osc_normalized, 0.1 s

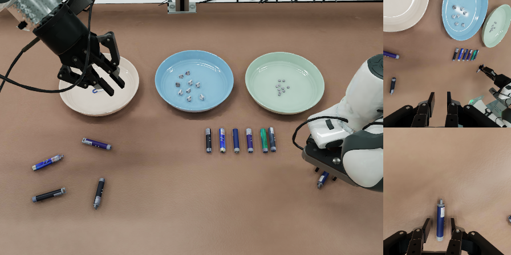R 432 -320 14, 1 1 -100, 55 83 1, 39. L 518 136 212, -28 -58 -77, 26 -81 52, 25. Camera -8 -2 854, 55 -1 -83, -1 -100 1

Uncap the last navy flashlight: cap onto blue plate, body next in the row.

[0.000, 0.000, 0.000, 0.000, 0.000, 0.000, 0.21, 0.000, 0.000, 0.000, 0.000, 0.000, 0.000, 0.43]
